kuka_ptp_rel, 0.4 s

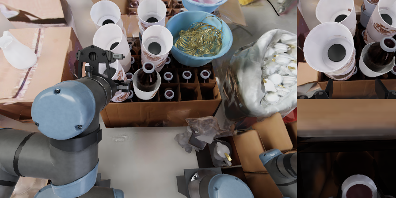R joints -161 -124 -145 -5 92 16, -13 -611 260, 0 7 -100, -100 -4 0, 48. L joints -99 -52 -136 -44 94 -5, 347 92 706, 62 -3 -78, -5 -100 0, 69. Camera 75 -9 1151, 42 -4 -90, -4 -100 2

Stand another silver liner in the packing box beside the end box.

R: PTP_REL {A1 0.77, A2 -8.90, A3 -0.38, A4 11.42, A5 -0.69, A6 0.79}
R: GRIP(8.2)
L: GRIP(70.3)
